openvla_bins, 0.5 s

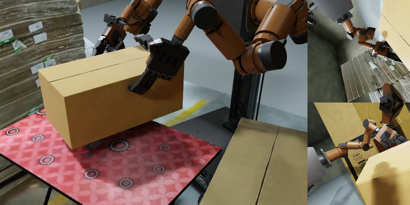R -142 -284 1655, 69 23 -68, 16 -97 -17, 150, tips -93 -45 167, -190 -207 95, -165 -230 94, -37 -90 43, -18 -109 36. L -49 -204 1417, -52 -55 66, 10 72 68, 151, tips -97 46 167, -192 210 93, -166 233 92, -37 91 42, -18 109 35. Base. Camera 946, 0 -87 -49

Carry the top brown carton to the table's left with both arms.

128 128 128 128 128 128 255 128 128 128 128 128 128 128 128 128 128 128 128 128 128 128 128 128 128 128 128 128 255 128 128 128 128 128 128 128 128 128 128 128 128 128 128 128 137 143 137
